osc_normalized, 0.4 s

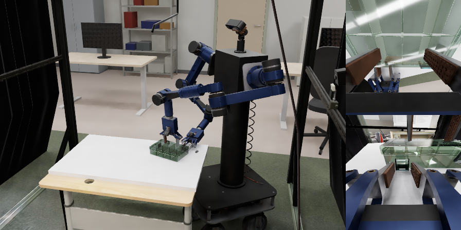R 303 27 15, 75 59 -29, 62 -79 0, 33. L 381 15 50, -11 -9 -99, 60 -80 0, 75. Camera 980 1676 882, -32 -88 -34, -94 34 0

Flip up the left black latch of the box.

[-0.016, -0.005, 0.018, -0.011, 0.032, 0.001, 0.37, -0.002, -0.001, 0.001, -0.001, 0.001, 0.003, -1.00]
